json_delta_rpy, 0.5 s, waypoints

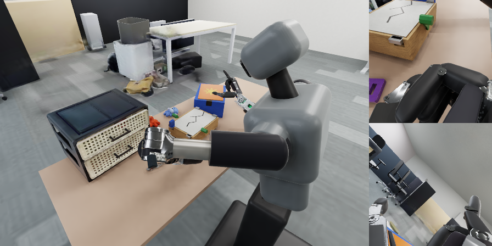R 392 -279 241, 88 32 35, -4 -69 73, 104, tips 23 -34 158, 11 101 145, -2 34 79, -16 33 80, -26 24 71. L 281 82 52, 21 -86 -47, -97 -24 1, 23, tips -23 26 160, -10 58 148, 2 34 81, 17 33 81, 27 23 72. Camera -56 613 679, 49 -64 -59, -80 -61 0

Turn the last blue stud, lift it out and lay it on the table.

{"left": {"position": {"x": 10.0, "y": -8.1, "z": 14.5}, "rotation": {"roll": -1.6, "pitch": -0.8, "yaw": 2.5}, "grip": 0.29, "thumb": {"thumb_x": 0.0, "thumb_y": 0.1, "thumb_z": 0.0}}}
